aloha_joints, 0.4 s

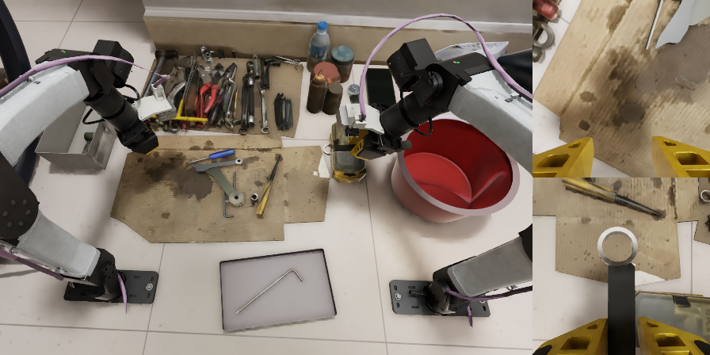R joints 20 92 79 -65 -30 -72, 278 -169 172, 1 53 -85, 99 9 6, 19. L joints -7 95 78 -67 8 47, 313 301 128, 9 -15 -99, -81 -58 2, 37. Camera -83 -6 722, 46 4 -89, 4 -100 -2
[-0.117, 1.656, 1.362, -1.175, 0.136, 0.820, 0.39, 0.357, 1.602, 1.382, -1.130, -0.516, -1.258, 0.20]

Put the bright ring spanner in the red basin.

[-0.266, 1.595, 1.304, -1.138, 0.179, 0.889, 0.39, 0.151, 1.549, 1.346, -1.253, -0.552, -1.452, 0.00]
